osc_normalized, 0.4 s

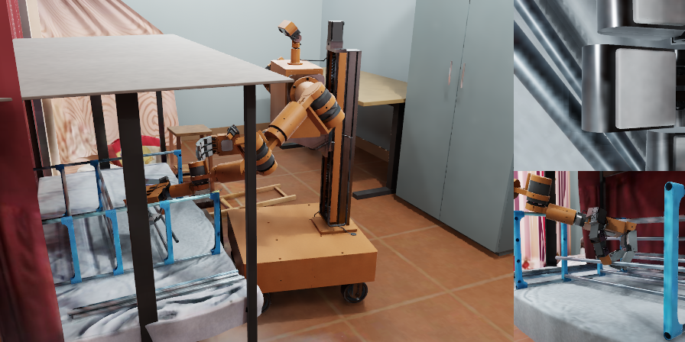R 321 -323 217, -5 99 12, -59 -12 80, 114, tips -131 -31 146, -225 -161 110, -204 -194 105, -174 -219 94. L 654 221 83, -43 -9 -90, 83 34 -44, 0, tips -138 68 119, -121 91 109, -66 83 91, -45 108 82. Base. Camera 591 2127 964, -17 -92 -34, -98 18 0

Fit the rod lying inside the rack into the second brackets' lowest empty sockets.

[0.000, 0.000, 0.000, 0.000, 0.000, 0.000, -0.99, 0.000, 0.000, 0.000, 0.000, 0.000, 0.000, 0.000, 0.000, 0.000, 0.000, 0.000, 0.000, 0.004, -0.026, 0.003, 0.000, 0.000, 0.000, 1.00, 0.000, 0.000, 0.000, 0.000, 0.000, 0.000, 0.000, 0.000, 0.000, 0.000, 0.000, 0.000, 0.000, 0.000, 0.000]
